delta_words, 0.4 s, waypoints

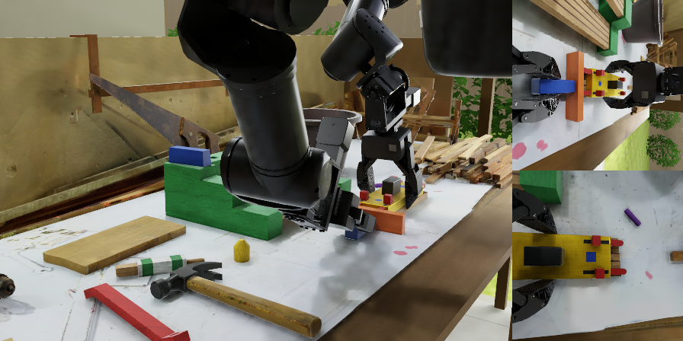R 273 341 1123, 15 97 21, 81 0 -58, 70. L 182 334 970, 47 47 75, 84 1 -54, 24. Camera 351, 0 23 97, 100 0 0

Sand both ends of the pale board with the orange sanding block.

R right 0 close 16 L left 7 away 5 tipaway 0 close 16
